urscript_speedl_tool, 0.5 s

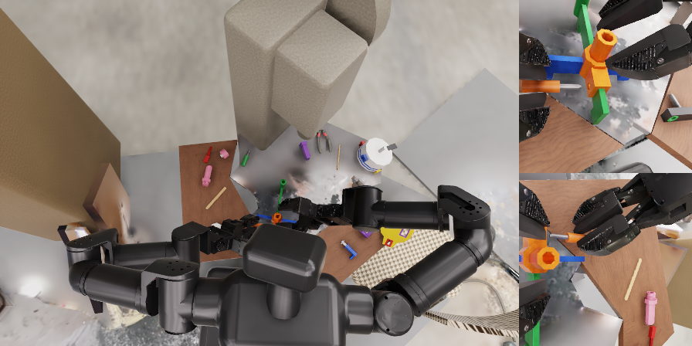R 80 1220 256, -70 71 13, 17 -1 99, 45. L -5 1257 232, 57 75 33, -15 50 -86, 13. Camera 1302, 1 95 32, 100 -1 0

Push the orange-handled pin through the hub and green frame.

speedl(in_tool([-0.001, 0.001, 0.000, -0.02, 0.00, 0.01]), a=5) # right
rq_move(255) # right
speedl(in_tool([0.000, 0.000, 0.000, 0.00, 0.00, 0.00]), a=5) # left
rq_move(255) # left
